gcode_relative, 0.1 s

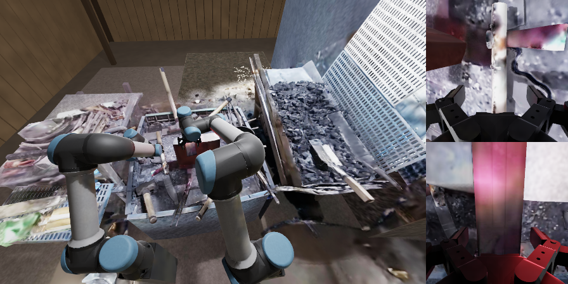R 589 82 271, -1 -1 -100, 19 -98 0, 85. L 657 351 106, 12 -34 -93, -32 88 -36, 85. Camera -112 -69 1118, 66 1 -75, -2 -100 -2

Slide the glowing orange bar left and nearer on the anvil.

T1 G91 G1 X0.0 Y0.0 Z6.1 A0.0 B0.0 C0.0 S85.0
T2 G91 G1 X0.0 Y0.0 Z0.0 A0.0 B0.0 C0.0 S85.0
